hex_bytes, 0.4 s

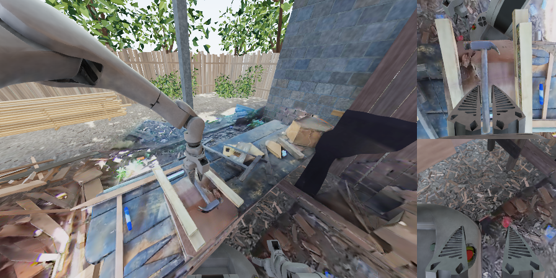R 321 926 184, 0 94 34, 100 0 1, 119. L -61 526 405, -1 100 0, -83 -1 -55, 34. Base. Camera 748, 0 54 84, 100 -1 0

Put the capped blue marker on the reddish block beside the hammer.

80080080080080080002E7EE7EF7318087F77FCC13800800800
